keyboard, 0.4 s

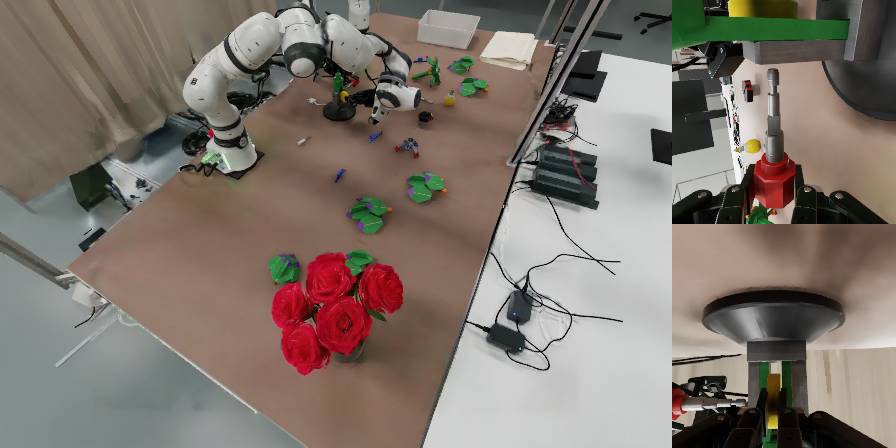R 32 775 1286, -74 32 59, -62 -1 -78, 12. L 67 769 1419, 84 42 -35, -34 90 26, 33. Camera 866, -2 80 60, 100 3 0

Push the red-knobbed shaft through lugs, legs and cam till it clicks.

R> a2 w1 x12 L> x33
